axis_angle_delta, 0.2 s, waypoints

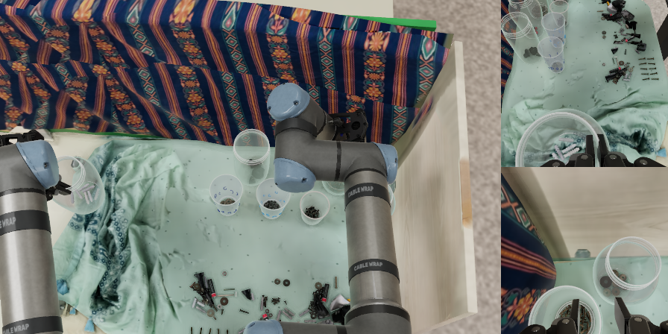R 614 -218 208, 0 -52 -85, -100 0 0, 36. L 447 358 364, 0 -52 -85, -100 0 0, 7. Camera 72 -32 1459, 38 3 -92, 8 -100 0

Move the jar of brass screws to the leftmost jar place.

right position: -0.1 0.1 -0.4; rotation: -0.01 0.81 -0.58 0.1; gripper: 3.6
left position: 0.0 0.0 0.0; rotation: -0.26 0.04 0.96 0.1; gripper: 0.0
